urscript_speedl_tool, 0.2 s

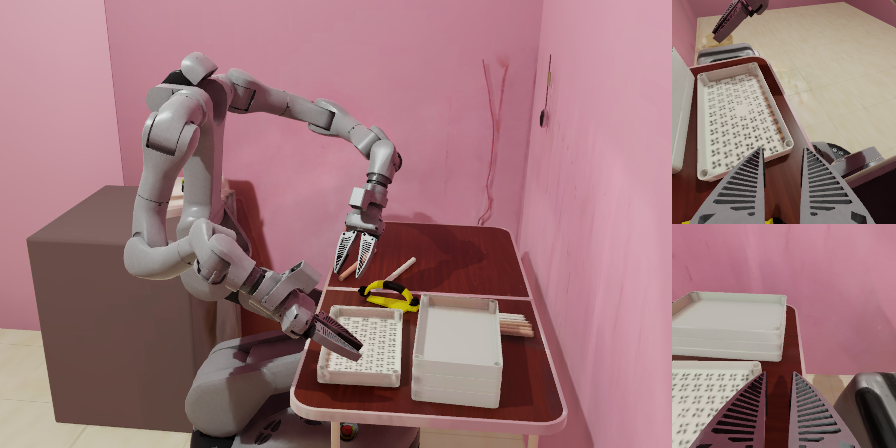R 38 736 1263, 81 58 -7, -9 1 -100, 31. L 32 733 1654, -31 76 -57, -89 -1 46, 51. Camera 849, 0 34 94, 100 0 0

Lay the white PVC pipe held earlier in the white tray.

speedl(in_tool([0.019, 0.042, -0.029, 0.01, 0.01, 0.00]), a=5) # right
rq_move(187) # right
speedl(in_tool([-0.178, -0.018, -0.168, -0.14, -0.20, 0.16]), a=5) # left
rq_move(139) # left
